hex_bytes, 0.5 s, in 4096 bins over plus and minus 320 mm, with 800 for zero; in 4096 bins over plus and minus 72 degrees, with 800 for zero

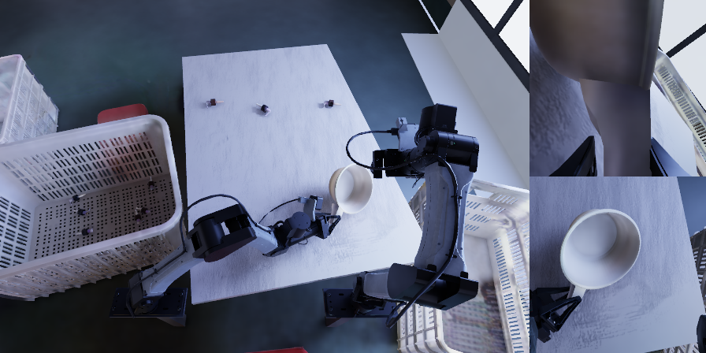R 344 612 435, 0 89 46, 100 -1 1, 98. L 247 882 421, 87 19 46, 45 -71 -55, 32. Camera 1344, 2 83 55, 100 -2 0

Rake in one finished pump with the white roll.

8008008008008008000009CD56C6EC97888EBF6FFF
